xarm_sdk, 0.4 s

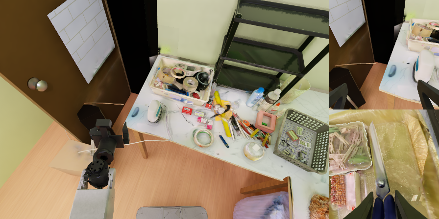R 84 -798 82, 45 -30 -84, -54 -84 1, 26. L 455 258 248, 94 2 -33, 1 -100 -3, 89. Base. Camera 162 60 835, 53 -1 -85, 0 -100 1
right.set_servo_cartesian([84.3, -798.3, 81.6, 179.2, -32.5, -32.0])
right.set_gripper_position(250)
left.set_servo_cartesian([454.7, 258.1, 247.6, -174.2, -70.6, -4.8])
left.set_gripper_position(844)
base.move(0.0, 0.0, 0.0)

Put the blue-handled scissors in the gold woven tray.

right.set_servo_cartesian([71.8, -812.3, 50.7, 179.6, -32.9, -34.4])
right.set_gripper_position(0)
left.set_gripper_position(843)
